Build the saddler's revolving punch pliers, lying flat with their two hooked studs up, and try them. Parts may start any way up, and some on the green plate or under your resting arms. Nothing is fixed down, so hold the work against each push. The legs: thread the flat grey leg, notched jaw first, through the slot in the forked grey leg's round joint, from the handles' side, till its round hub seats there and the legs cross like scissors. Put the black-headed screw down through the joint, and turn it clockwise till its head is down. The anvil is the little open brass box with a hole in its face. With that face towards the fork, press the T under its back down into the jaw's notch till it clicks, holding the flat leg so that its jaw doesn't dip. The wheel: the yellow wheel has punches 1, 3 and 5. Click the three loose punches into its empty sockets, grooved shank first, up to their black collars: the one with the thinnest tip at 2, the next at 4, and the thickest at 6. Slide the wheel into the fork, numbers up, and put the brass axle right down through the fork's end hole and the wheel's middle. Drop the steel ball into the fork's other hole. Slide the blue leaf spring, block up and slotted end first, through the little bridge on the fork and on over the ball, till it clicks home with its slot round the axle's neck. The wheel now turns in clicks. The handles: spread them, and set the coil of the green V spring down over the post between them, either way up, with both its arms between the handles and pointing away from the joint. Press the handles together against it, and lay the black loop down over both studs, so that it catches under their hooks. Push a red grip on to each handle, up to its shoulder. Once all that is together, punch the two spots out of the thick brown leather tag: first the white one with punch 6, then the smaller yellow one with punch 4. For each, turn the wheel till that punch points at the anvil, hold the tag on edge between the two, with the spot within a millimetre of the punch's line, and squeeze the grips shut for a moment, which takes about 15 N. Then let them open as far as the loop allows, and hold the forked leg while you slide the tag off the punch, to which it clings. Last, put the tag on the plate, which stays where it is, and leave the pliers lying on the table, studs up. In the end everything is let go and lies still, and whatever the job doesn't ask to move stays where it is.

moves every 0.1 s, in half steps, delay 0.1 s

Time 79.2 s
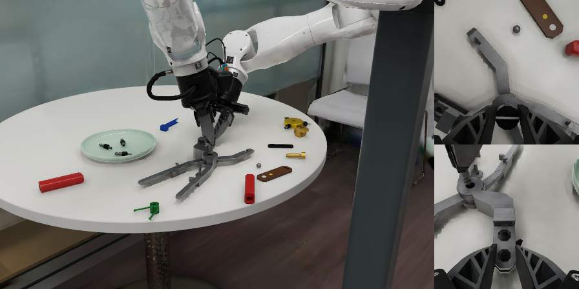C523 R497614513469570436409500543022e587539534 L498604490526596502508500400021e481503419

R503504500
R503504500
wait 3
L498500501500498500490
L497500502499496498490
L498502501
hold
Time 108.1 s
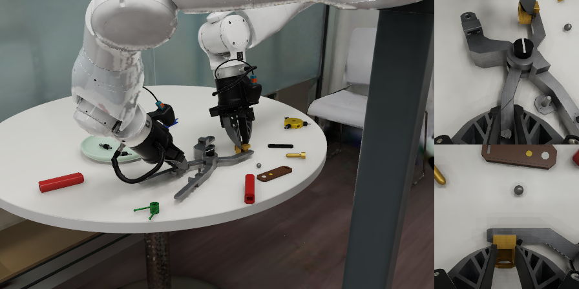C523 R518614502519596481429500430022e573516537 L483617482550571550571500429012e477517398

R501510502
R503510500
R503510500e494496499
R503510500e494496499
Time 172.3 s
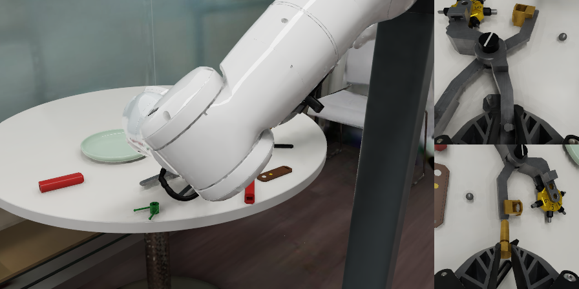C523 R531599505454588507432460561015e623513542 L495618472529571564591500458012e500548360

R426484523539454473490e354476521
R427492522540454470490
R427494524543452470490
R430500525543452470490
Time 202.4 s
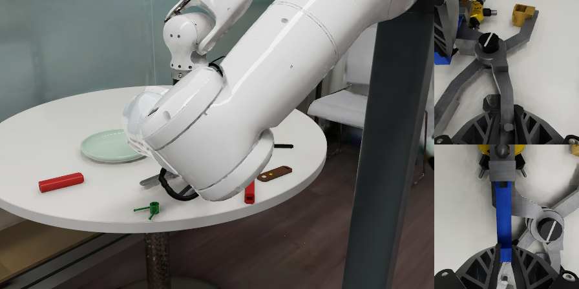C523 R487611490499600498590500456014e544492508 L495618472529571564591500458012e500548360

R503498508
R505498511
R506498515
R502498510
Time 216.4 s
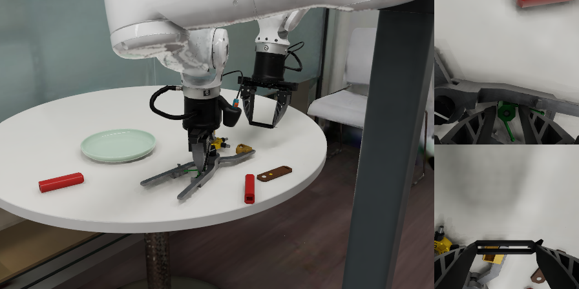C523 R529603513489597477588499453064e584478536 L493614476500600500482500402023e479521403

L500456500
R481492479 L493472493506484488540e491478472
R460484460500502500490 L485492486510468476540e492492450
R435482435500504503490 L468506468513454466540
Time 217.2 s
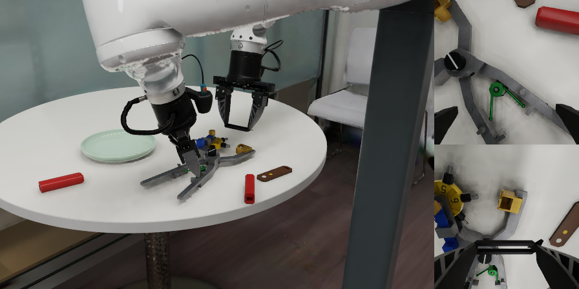C523 R510600494488597479585499448064e568480529 L487609470533591525533513407106e479523381

R418514418500504503490 L465508461516442457500
R422528423501506502490 L465510461516444457500
R423538422e431562458 L464512459516444457500
R439546437500504500490e445566463 L468510464514450464500e529524448
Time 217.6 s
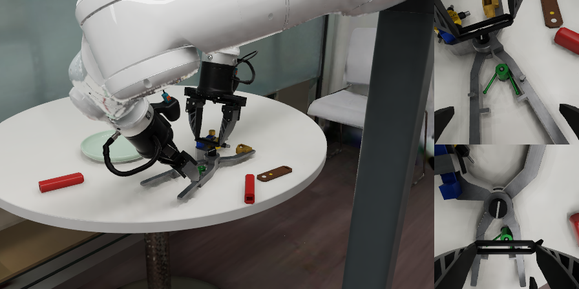C523 R494604479487597480583500445064e555487521 L481610464545573552571507430106e483526368

R452548448 L473510468510458469500e526522457
R476530476 L487504485506478484500
R491510491 L495506489500494497500
hold
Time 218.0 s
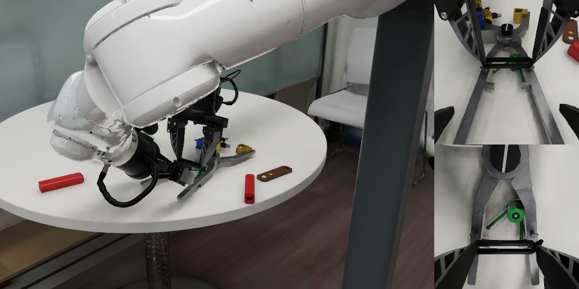C523 R487610473486597479583500444064e549495516 L478611460543564563583500444106e487529362

hold
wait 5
L507510510
L513518518
L517520520
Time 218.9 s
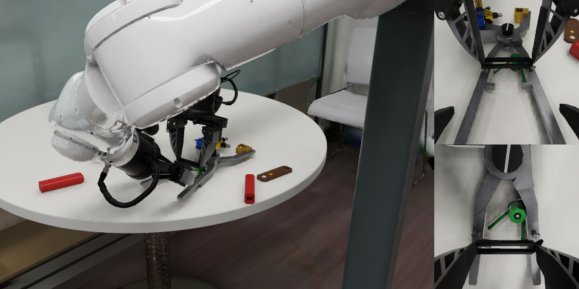C523 R487610473486597479583500444064e549495516 L479612462543564563583501444106e487530362

L511514512
L507512510
L507514510
L510514510
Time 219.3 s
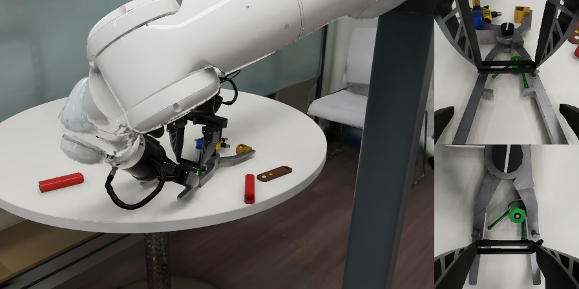C523 R487610473486597479583500444064e549495516 L481615464543564563583501444106e487531364

L509512509
L505508507
L505510507
L507512507
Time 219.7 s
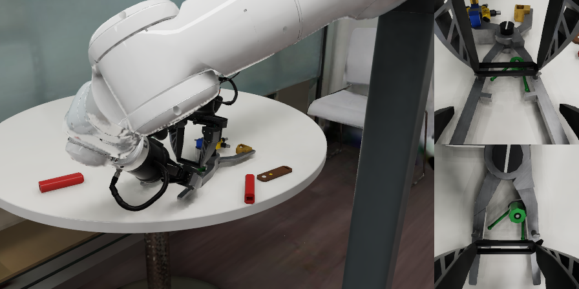C523 R487610473486597479583500444064e549495516 L482616466543564563583501444106e487532366

L506510505
L503506500
hold
L500502500499502498460
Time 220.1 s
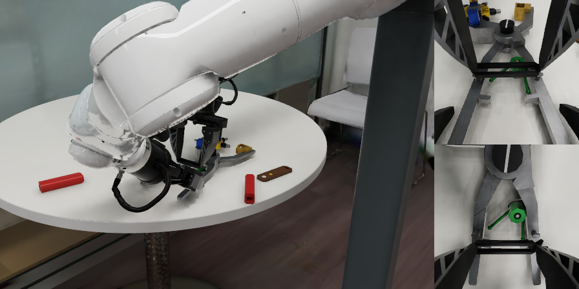C523 R487610473486597479583500444064e549495516 L482617466543564563583501444106e487533366

L500502500499502498460
L498500501500500500460
L498500501500500500460
L498500501500500500460
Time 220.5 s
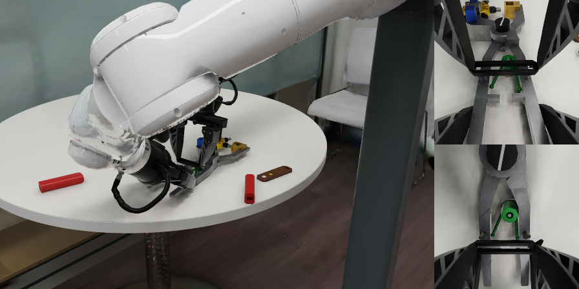C523 R487610473486597479583500444064e549495516 L483618466544564563582500443049e487533367

L500500503500500500460
L500500503500500500460
L500498503500500500460
L500498503
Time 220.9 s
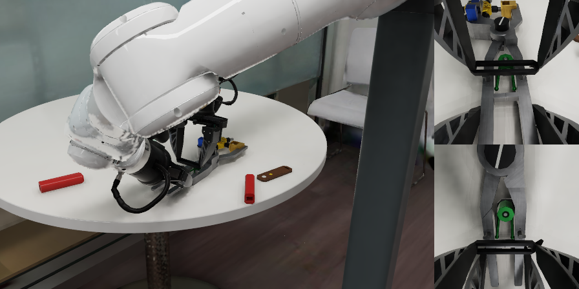C523 R487610473486597479583500444064e548495516 L483618466544564563582500443049e487533367

L500500503
L498500501
hold
R501506502500498500490
R502512503500494500490
R504514502499494498490
R501508502
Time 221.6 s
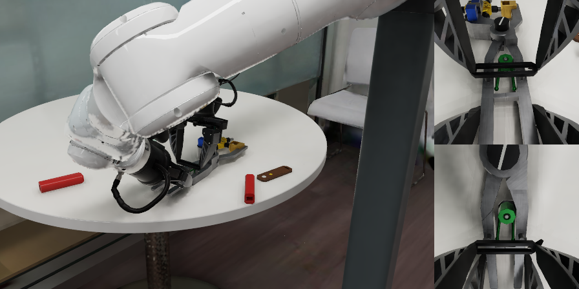C523 R488612473487597479584500446064e548496516 L483618466544564563582500443049e487533367

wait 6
R501500502
hold
R501502502
hold
R500504500
R500504500
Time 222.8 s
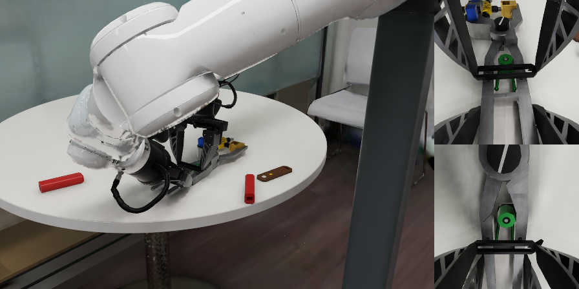C523 R488613473487597479584499446064e548497515 L482618466544564563582500443049e487533367

R500506500
R500506500
R498506501
R498506501
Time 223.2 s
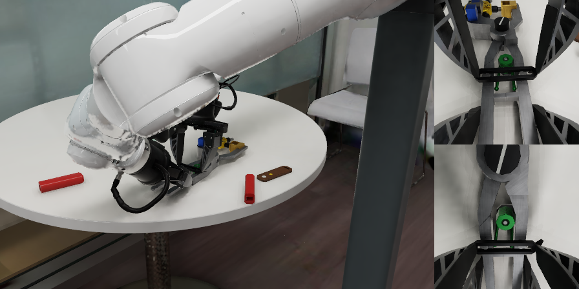C523 R488614473487597478584499446064e548498515 L482618466544564563582500443049e487533367

R498506501
R500506500
hold
hold
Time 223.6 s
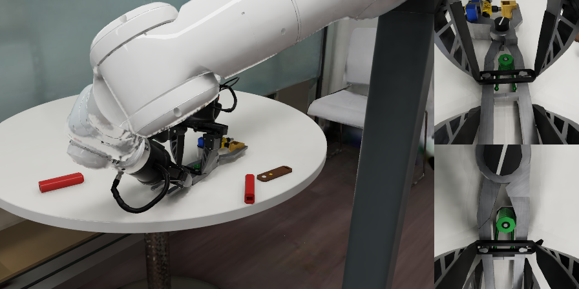C523 R488615473487597478584499446064e547498515 L482618466544564563582500443049e487533367

hold
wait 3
R500500500500500500514
R500500500500500500508
R500500500500500500506
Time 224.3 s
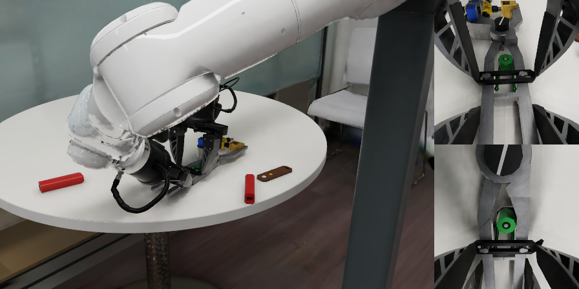C523 R488615473487597479584499446072e547498515 L482618466544564563582500443049e487533367

hold
hold
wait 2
R501490502
R503480505
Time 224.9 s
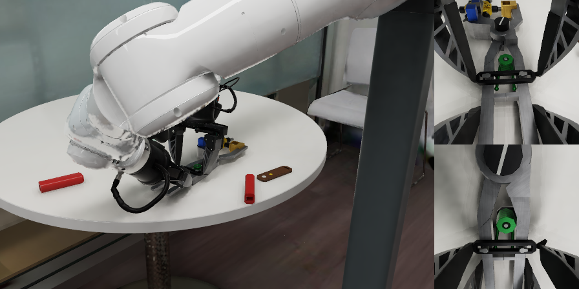C523 R488614473487597479584499446071e548497516 L482618466544564563582500443049e487533367

R506466508 L500500500500500500514
R506458508 L500500500500500500510
R502470503 L502500499500500500508
R502488499 L502500499498500501509
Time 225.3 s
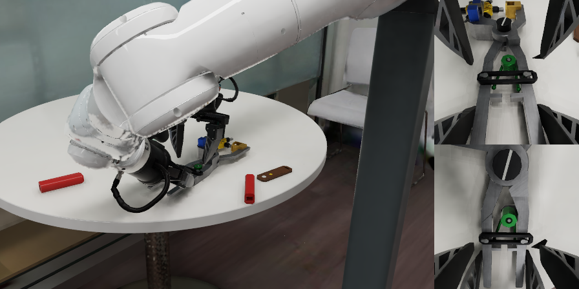C523 R488608475487597479584500446071e549494517 L482617466544564563582500443059e487533367

R503498498 L502500499500500500509
L502500496500502500505
L501500494
L502502496
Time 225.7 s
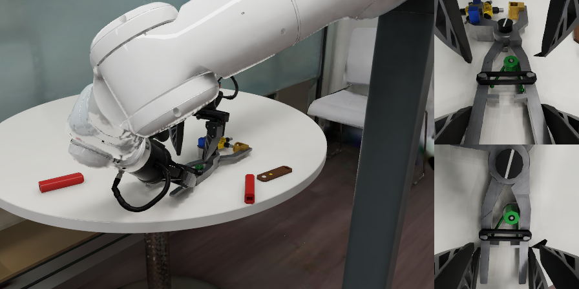C523 R488608475487597479584500446071e550493517 L483617467544564563582500443068e487533367

L500502497
L500502497500500500516
L499502496500500500516
L499500496500500500510
